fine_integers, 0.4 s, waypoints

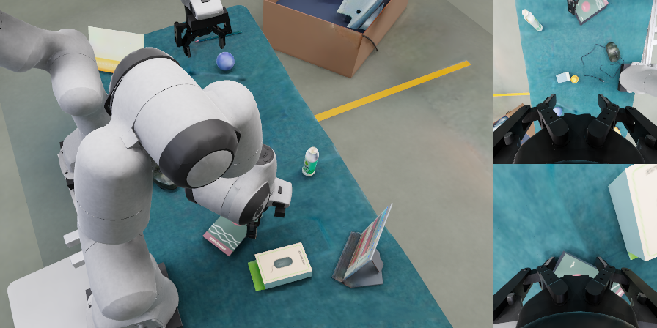R 329 -132 12, -1 0 -100, -51 -86 0, 85. L 332 246 324, 1 0 -100, -100 0 -1, 85. Camera 113 -615 1080, 21 52 -83, 93 -36 0
32908,-13211,1225,30296,-8223,-120,8494,33194,24613,32355,-22205,22150,-112,8496

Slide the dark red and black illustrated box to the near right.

30170,-12830,1386,30319,-8254,-50,8498,33193,24613,32354,-22206,22150,-111,8497
